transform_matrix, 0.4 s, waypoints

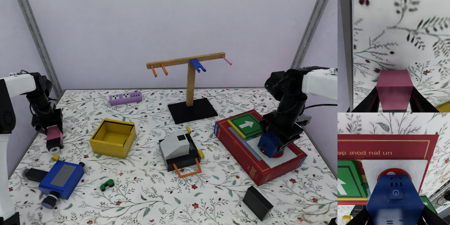R 312 -331 107, 0 2 -100, -90 -44 -1, 59. L 442 482 19, -1 -1 -100, 36 -93 1, 50. Camera -166 0 647, 76 2 -65, 1 -100 -1
right matrix: 0.442 -0.897 -0.002 0.312 -0.897 -0.442 0.019 -0.331 -0.018 -0.007 -1.000 0.107; gripper: 0.059
left matrix: 0.932 0.363 -0.006 0.442 0.363 -0.932 -0.012 0.482 -0.010 0.009 -1.000 0.019; gripper: 0.050

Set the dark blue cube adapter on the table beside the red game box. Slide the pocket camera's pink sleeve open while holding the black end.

right matrix: 0.443 -0.897 -0.002 0.312 -0.896 -0.443 0.020 -0.331 -0.018 -0.007 -1.000 0.129; gripper: 0.044
left matrix: 0.932 0.363 -0.007 0.443 0.363 -0.932 -0.010 0.482 -0.010 0.007 -1.000 0.042; gripper: 0.035
